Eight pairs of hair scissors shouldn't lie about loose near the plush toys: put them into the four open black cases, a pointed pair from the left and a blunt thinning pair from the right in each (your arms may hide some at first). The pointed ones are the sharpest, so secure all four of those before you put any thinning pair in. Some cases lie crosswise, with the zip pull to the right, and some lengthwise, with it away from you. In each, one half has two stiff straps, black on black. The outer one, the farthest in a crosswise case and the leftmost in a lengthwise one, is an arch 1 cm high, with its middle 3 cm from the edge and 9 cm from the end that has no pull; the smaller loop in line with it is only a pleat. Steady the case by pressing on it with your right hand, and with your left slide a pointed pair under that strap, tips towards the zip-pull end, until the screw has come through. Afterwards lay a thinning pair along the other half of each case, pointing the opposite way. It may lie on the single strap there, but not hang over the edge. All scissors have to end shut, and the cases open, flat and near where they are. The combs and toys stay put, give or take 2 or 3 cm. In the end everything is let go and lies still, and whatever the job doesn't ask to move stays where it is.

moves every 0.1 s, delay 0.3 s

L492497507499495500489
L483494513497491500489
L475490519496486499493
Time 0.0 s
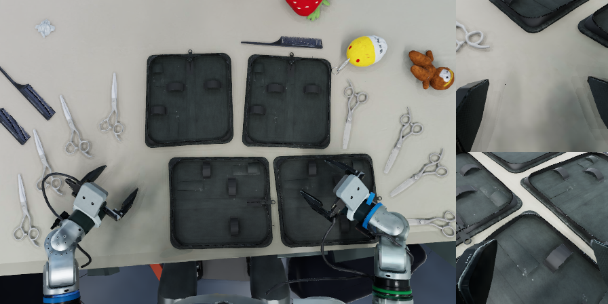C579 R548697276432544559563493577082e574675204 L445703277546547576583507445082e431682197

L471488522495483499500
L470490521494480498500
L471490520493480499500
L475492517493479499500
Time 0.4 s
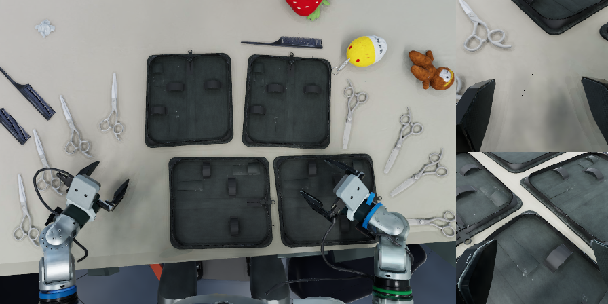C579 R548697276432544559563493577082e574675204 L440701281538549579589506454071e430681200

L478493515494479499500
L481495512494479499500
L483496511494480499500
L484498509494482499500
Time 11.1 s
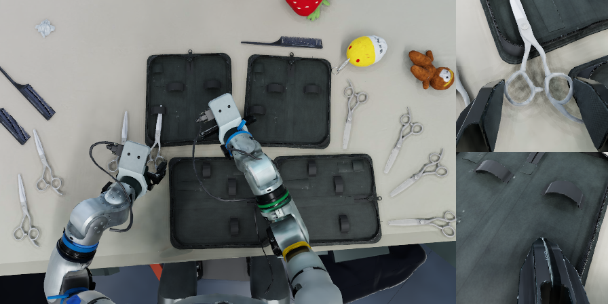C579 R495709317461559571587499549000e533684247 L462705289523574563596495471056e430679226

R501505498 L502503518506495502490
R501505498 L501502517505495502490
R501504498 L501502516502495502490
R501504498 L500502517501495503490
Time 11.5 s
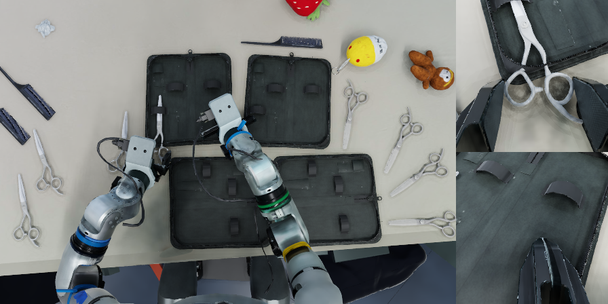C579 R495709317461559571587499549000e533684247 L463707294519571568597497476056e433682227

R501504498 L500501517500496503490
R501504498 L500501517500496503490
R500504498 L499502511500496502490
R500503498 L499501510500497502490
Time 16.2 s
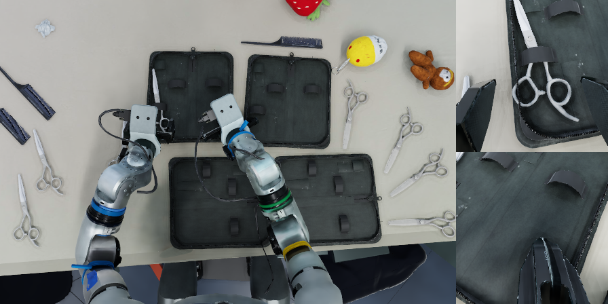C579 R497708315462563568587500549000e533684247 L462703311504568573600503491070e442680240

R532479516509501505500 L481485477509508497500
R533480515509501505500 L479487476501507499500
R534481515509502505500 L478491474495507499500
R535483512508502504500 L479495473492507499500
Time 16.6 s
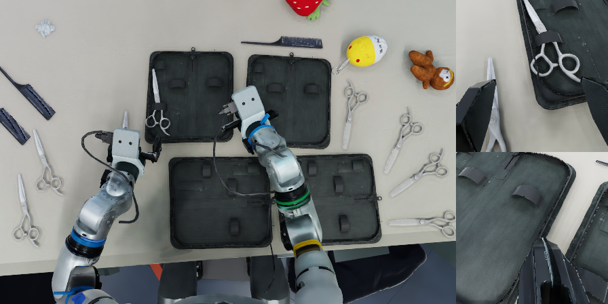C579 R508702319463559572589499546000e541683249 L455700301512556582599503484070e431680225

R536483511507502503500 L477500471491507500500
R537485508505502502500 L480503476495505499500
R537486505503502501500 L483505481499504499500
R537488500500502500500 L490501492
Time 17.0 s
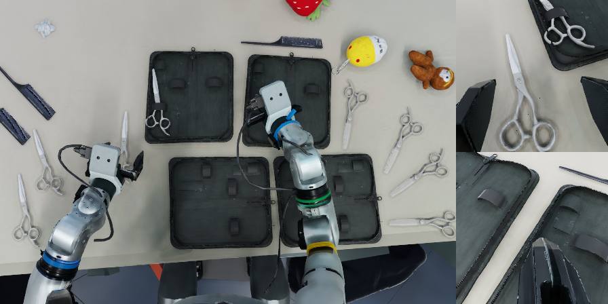C579 R521700322463555575589500545000e548682248 L447698291518562577597502476070e424674215

R537489497498502499500 L493497499
R536492491495503498500 L496496502
R533493489494503497500 L496499501
R522491493497502498500 L496500500
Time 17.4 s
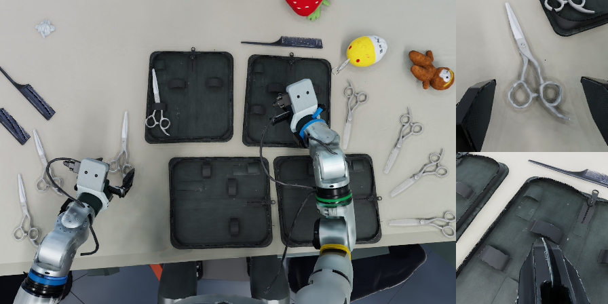C579 R534699322465557574590500543000e555679247 L443701284523564573596499471070e421670208

R518491496498501499500 L496500500
R516492497499500499500 L496500500
R518493496499501498500 L497501500
R514493498500501498500 L498501500
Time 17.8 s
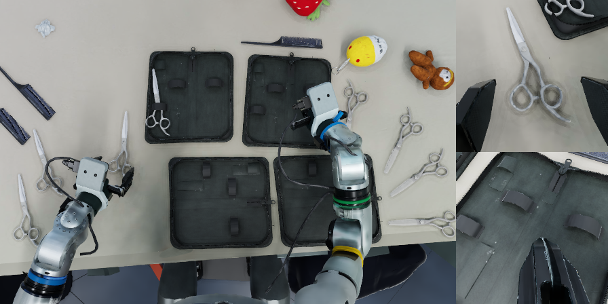C579 R544701318469566569591501540000e561676246 L443700284523563574596500470070e421670208

R510492500
R507493503502500499500
R505495504
R506497505503500500500
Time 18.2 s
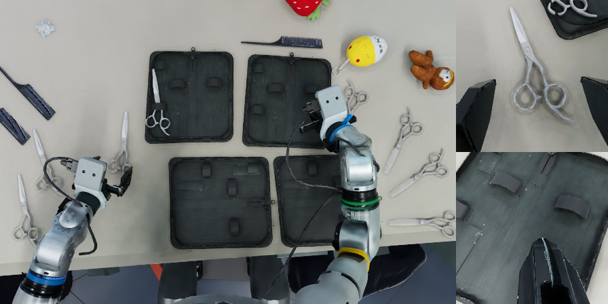C579 R549702315471570565592501540000e564675245 L442700284522563574596500471070e421670208

R506495506505501500500
R507496505504501499500
R506495506504501499500
R504492507505501499500
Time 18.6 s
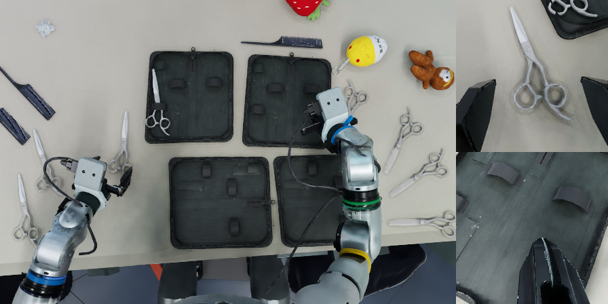C579 R550704314471572563592502540000e564675245 L442700284522563574596500471070e421670208

R504491507505500499500
R503489507505500499500
R503488508505500499500
R504488508505501499500
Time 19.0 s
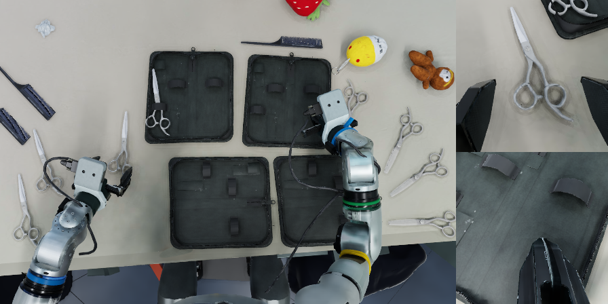C579 R551706314471573562592503540000e564675244 L442700284522563574596500471070e421670208

R504488508505501499500
R503489507505501500500
R502492505503500500500
R501495503
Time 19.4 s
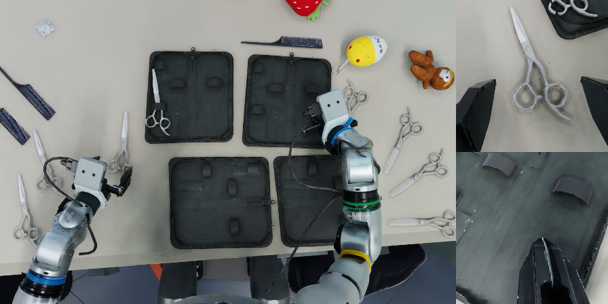C579 R551706314471572563592502540000e564675244 L442700284522563574596500471070e421670208

R500498501
hold
hold
hold
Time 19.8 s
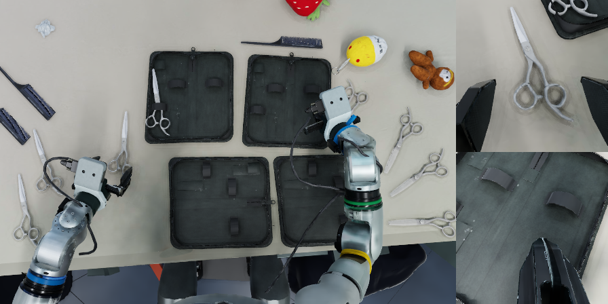C579 R551703316471570565592501540000e565675244 L442700284522563574596500471070e421670208

L501508499
L502514499500499500500
L502513500
L502512500
L501510501
L502510501
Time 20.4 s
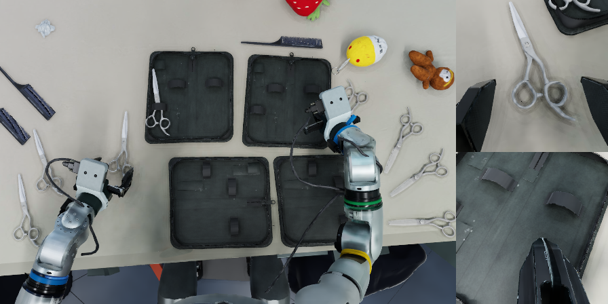C579 R551703316471570565592500540000e565674244 L442703284522564574596500472070e422671208

L502507501
L502506501
L502506501
L502505501
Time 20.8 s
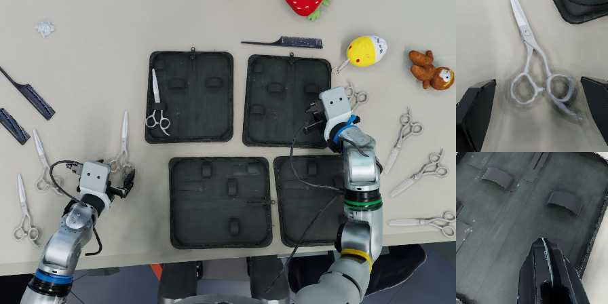C579 R551703316471570565592500540000e565675244 L442707284521564574596500472070e423673207

L502504501
L503505501
L503504500
L502504499
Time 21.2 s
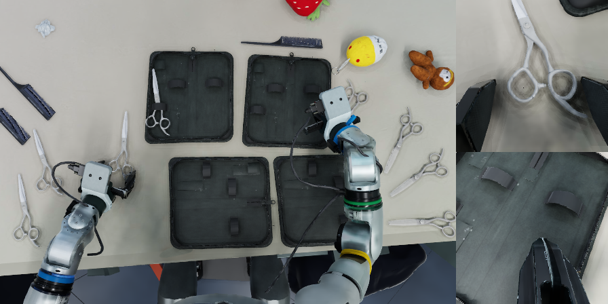C579 R551703315471570565592501540000e565675244 L442709284521564574596501472070e423673207

L502504498498500499460
L502503498498500499460
L503504497498500499460
L503504498498500499460
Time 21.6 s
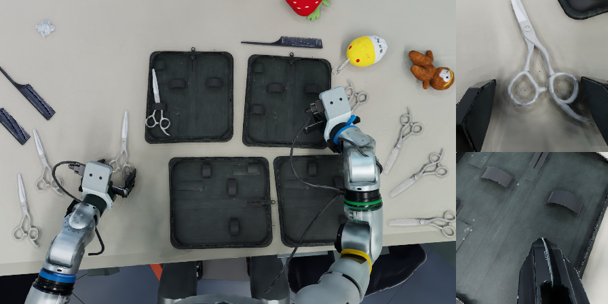C579 R551703315471570565592501540000e565675244 L442709285521563575596501472064e423674207

L502503498498500499460
L502503497498500499460
L502503497
L502503497
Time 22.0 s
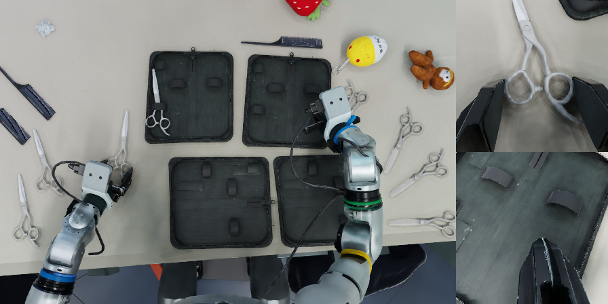C579 R551703315471570565592501540000e565675244 L442709285520562575596501473056e424674207

L502503498
L502502498
L502502498
L502502498
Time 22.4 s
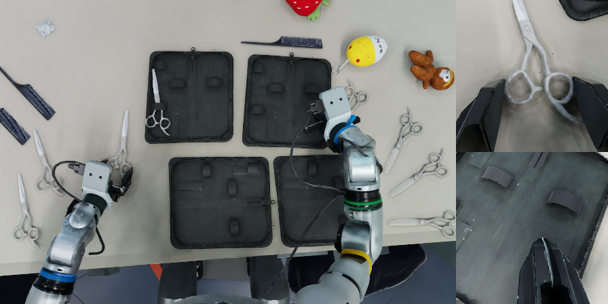C579 R551703315471570565592501540000e565675244 L442709285520562575596501473056e423674207

L502502498
L502502498
L503491498
L503480498
L510472498500502500490
L516463503504501500490
L528466504507502499490
L534474503507502498490
L538482502507503498490
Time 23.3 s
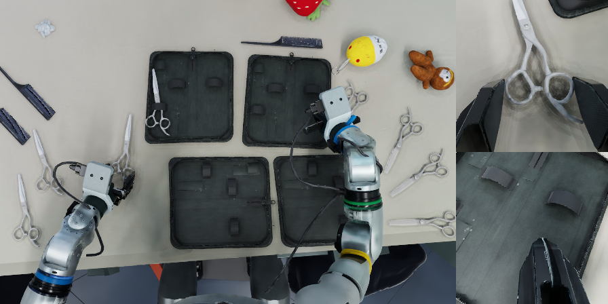C579 R551703315471570565592500540000e565675244 L445706282523566571596498471056e423673208

L540486501506503498490
L540488500505503498490
L540489500505503498490
L540490499504503499490
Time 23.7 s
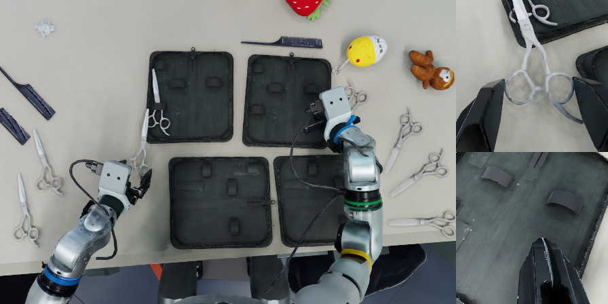C579 R551703315471570565592500540000e565675244 L455699283525563574595498469056e424674211

L541491499503503499490
L541492498502503499490
L540493497
L540494497500502501490
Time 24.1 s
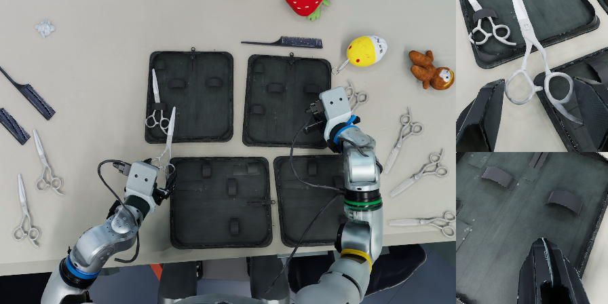C579 R551703315471570565592500540000e565675244 L469696283530559575594497465056e428680217

L540495497499502501490
L540499497496502502490
L539501498494501503490
L539502498492501504490
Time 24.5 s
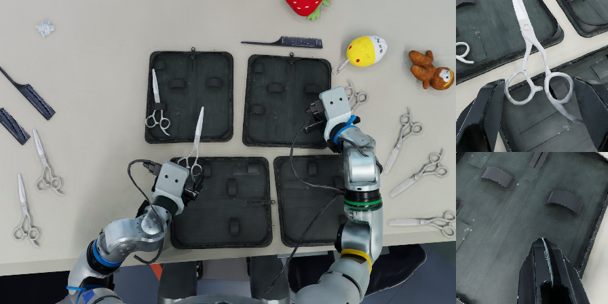C579 R551703315471570565592500540000e565675244 L483694283533558574592497462056e437685227

L536503497491500504490
L524503498494499503490
L520502499495499503490
L518501501496499503490e512490515
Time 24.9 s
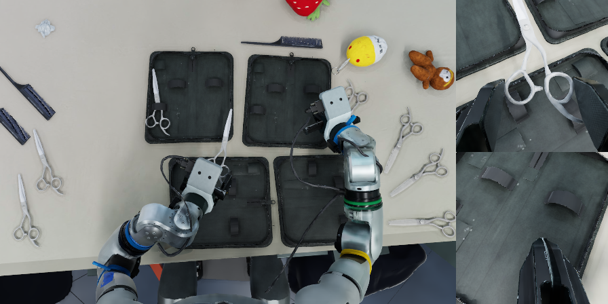C579 R551703315471570565592500540000e565675244 L499694282533565569591497459056e451687237

L522500501496500501490e513489516
L517501501496499501490
L512499501
L509499502
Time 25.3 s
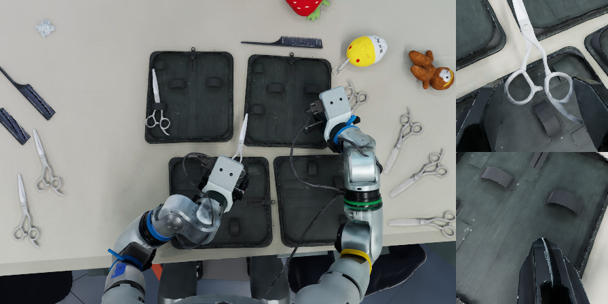C579 R551703315471570565592500540000e565675244 L506696281531570564591498458056e458686241

L506501503501498500490
L506502504
L505503504501498500490e501497503
L505503504e500497503
